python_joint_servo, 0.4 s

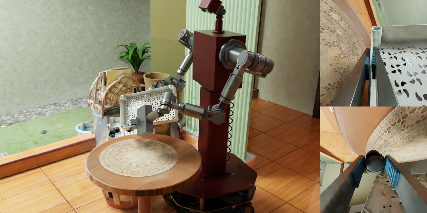R joints 125 -95 32 71 4 -50 35, 504 -47 75, 64 41 -65, -50 86 4, 37. L joints -110 -98 117 -82 -39 60 -21, 511 38 111, 33 -76 -56, -17 -63 75, 4. Camera 950 1678 847, -32 -88 -34, -94 34 0
right.servo_j([2.183, -1.654, 0.559, 1.243, 0.062, -0.875, 0.607])
right.gripper.move(0.037)
left.servo_j([-1.922, -1.712, 2.036, -1.425, -0.675, 1.041, -0.365])
left.gripper.move(0.004)

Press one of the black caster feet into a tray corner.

right.servo_j([2.189, -1.662, 0.559, 1.226, 0.060, -0.866, 0.610])
right.gripper.move(0.000)
left.gripper.move(0.000)
